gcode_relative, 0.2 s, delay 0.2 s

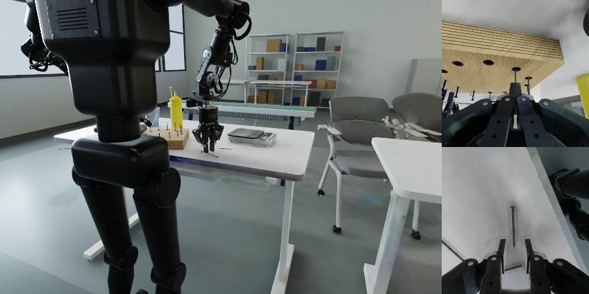R 262 -168 24, 1 0 -100, -89 45 -1, 25. L 323 172 80, 42 -57 -70, 81 59 0, 2. Camera -575 -596 339, 87 39 -31, 41 -91 0

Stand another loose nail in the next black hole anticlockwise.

T1 G91 G1 X0.5 Y0.1 Z-3.6 A0.0 B0.0 C-0.1 S25.7
T2 G91 G1 X0.3 Y0.3 Z-2.2 A0.0 B0.0 C0.0 S0.0
